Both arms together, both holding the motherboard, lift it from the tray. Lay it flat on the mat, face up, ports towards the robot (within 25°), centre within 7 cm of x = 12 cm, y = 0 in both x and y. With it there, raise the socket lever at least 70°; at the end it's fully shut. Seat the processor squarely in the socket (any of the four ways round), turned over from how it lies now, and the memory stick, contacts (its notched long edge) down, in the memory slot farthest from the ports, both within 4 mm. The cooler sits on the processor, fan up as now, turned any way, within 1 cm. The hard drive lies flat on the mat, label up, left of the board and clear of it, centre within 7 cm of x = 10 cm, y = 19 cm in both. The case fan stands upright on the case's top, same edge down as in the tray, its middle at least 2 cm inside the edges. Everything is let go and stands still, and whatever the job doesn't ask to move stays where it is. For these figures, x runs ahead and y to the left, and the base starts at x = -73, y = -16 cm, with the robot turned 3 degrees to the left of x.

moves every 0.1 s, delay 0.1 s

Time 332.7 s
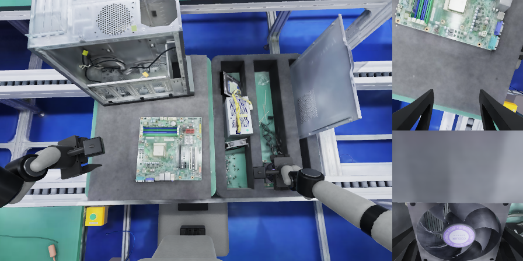C576 R573706257502600500497500600080e585580215 L422653266533594509527500404049e395562183

R500500500500501500460
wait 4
R500490501
R500480503
R501460505
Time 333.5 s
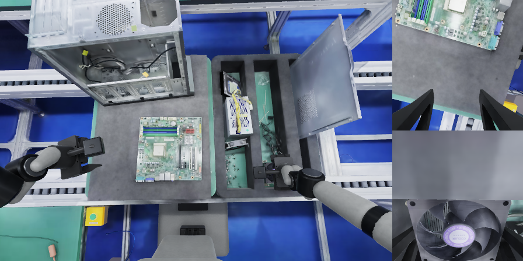C576 R572703257502600500498500600080e585577211 L422653266533594509527500404049e395562183

R502448504
R502442505
R502441507
R498442506501498500490
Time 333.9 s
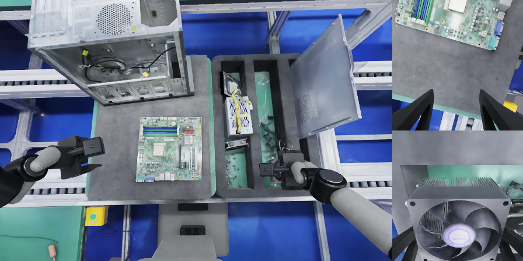C576 R573681258502600499499501600080e584568197 L422653266533594509527500404049e395562183

R496443504
R483448507501494501490
R472452511502489501490
R464466513502486500490
